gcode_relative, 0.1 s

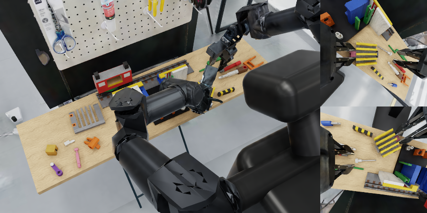R 567 -268 159, 9 20 -98, 95 26 15, 33. L 440 -111 130, 38 -33 -86, -73 -68 -6, 20. Camera -75 335 1080, 50 -26 -83, -45 -89 0

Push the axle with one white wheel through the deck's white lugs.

T1 G91 G1 X0.0 Y0.0 Z0.0 A0.0 B0.0 C0.0 S33.9
T2 G91 G1 X0.0 Y-0.1 Z-2.5 A-0.8 B0.9 C-0.1 S0.0
